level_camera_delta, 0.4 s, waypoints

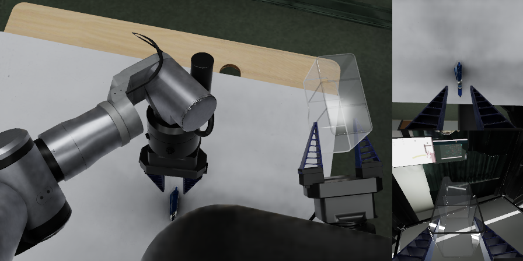R 219 698 239, -10 -29 95, -99 0 -10, 62. L -44 909 182, -3 95 -31, 99 0 -10, 41. Camera 969, 0 95 31, 100 0 0

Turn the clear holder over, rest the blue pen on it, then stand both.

R500500500500500500489 L500544486500498500499
